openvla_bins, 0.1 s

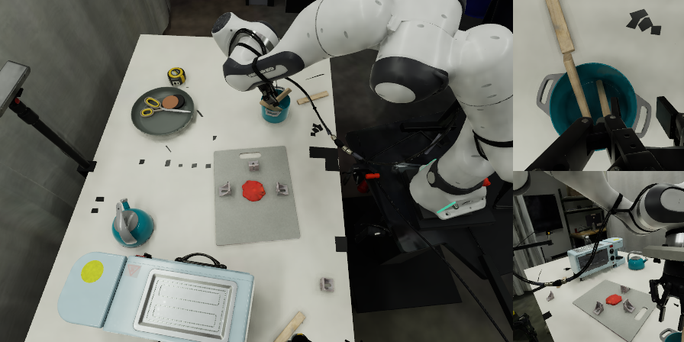R 67 -257 1038, 47 40 79, 7 88 -48, 40. Camera 930, 0 -48 -88

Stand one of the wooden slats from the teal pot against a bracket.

130 121 129 128 126 129 115
